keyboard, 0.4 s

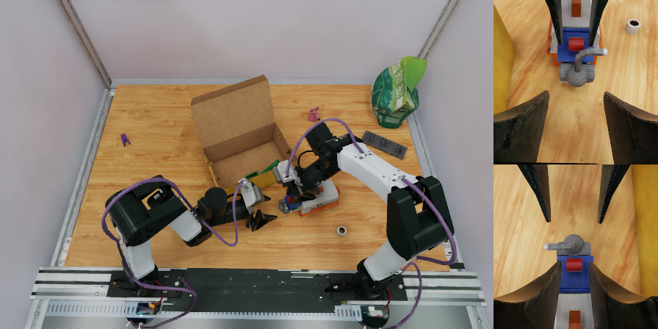R 117 864 388, -68 70 -22, -29 2 96, 32. L 59 893 369, 95 15 29, 29 -2 -96, 58. Camera 956, -1 87 50, 100 1 0

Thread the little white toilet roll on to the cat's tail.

R> d8 r18 w2
